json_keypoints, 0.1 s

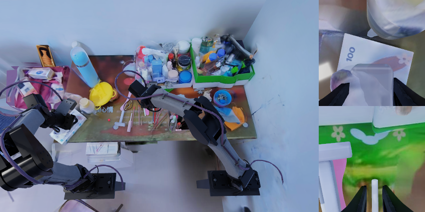R 387 37 15, 42 -8 -91, -2 -100 7, 17. L 282 427 53, 34 -14 -93, -37 -93 0, 41. Camera -23 13 854, 42 -1 -91, -2 -100 0
{"right": {"points": [337.4, 46.0, 123.7, 387.8, 55.1, 13.7, 387.1, 18.6, 16.4]}, "left": {"points": [241.5, 443.8, 164.6, 270.3, 398.8, 52.9, 293.1, 455.7, 52.7]}}

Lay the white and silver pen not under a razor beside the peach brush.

{"right": {"points": [336.5, 44.9, 125.7, 386.9, 51.2, 15.8, 386.2, 20.3, 18.1]}, "left": {"points": [241.5, 443.8, 164.7, 272.7, 405.0, 52.9, 290.6, 449.5, 52.8]}}
